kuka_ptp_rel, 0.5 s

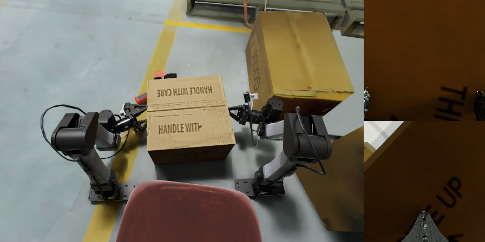R joints -9 96 24 54 -78 26, 310 -190 144, 36 93 -8, 67 -31 -68, 0. L joints 1 106 20 73 60 -89, 323 163 111, 49 -87 -10, 20 0 98, 94. Camera -120 11 881, 46 0 -89, -3 -100 -1

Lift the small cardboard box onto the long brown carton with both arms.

R: PTP_REL {A1 -3.12, A2 -4.10, A3 -3.68, A4 -1.83, A5 1.14, A6 -1.17}
L: PTP_REL {A1 6.10, A2 -0.50, A3 3.15, A4 -10.61, A5 7.57, A6 6.31}
